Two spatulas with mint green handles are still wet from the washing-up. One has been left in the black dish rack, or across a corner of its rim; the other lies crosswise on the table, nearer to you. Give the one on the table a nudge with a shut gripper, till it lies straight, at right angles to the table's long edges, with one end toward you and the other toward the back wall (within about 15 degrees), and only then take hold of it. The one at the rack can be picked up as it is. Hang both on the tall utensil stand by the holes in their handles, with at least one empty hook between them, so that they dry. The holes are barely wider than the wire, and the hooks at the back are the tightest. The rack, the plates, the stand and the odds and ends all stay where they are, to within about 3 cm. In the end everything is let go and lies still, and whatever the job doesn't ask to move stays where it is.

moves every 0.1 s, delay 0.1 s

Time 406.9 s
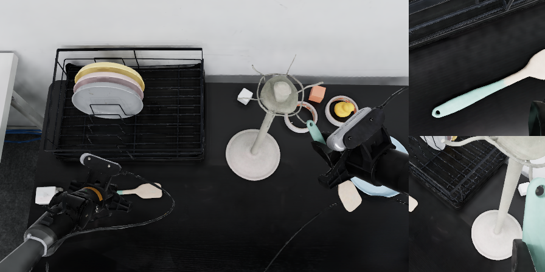C572 R552665300450568553576504565018 L446731290511593534594502465000

R500504502
R500504501
R500503501
hold
hold
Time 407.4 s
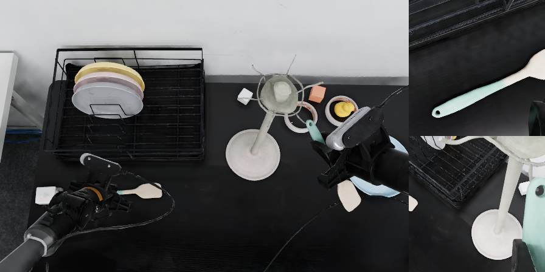C572 R552666300450569553576505565018 L446731290511593534594502465000

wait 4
R500500500
R500501501
R499502501
R499502501
R499503502
R499503502
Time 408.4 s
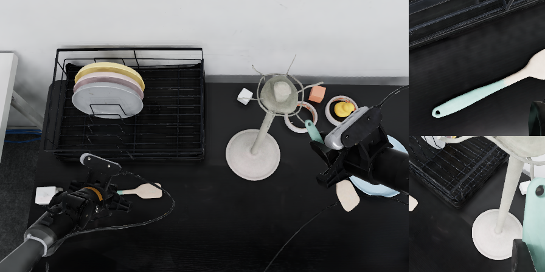C572 R551667300450569553576505565018 L446731290511593534594502465000

R499503502
R499504502
R498504502
R498504502
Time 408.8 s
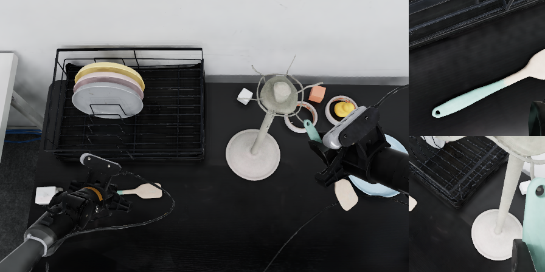C572 R551668301450569553576505565018 L446731290511593534594502465000

R499503501
hold
hold
hold
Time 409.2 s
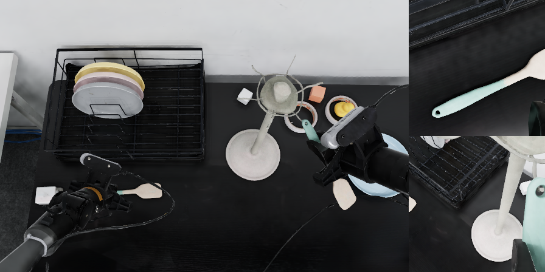C572 R551669301450569553576505565018 L446731290511593534594502465000

hold
R498501501503501501490
R495503502506502502490
R494503503510505506490
R494503502513506508490
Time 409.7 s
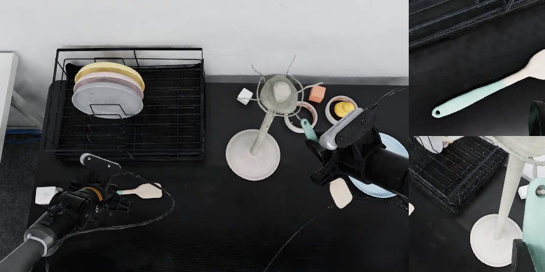C572 R550670302450564558577504563018 L446731290511593534594502465000

R494504502512504509490
R494504501511502508490
R492504500510499508490
R491504500510496508490
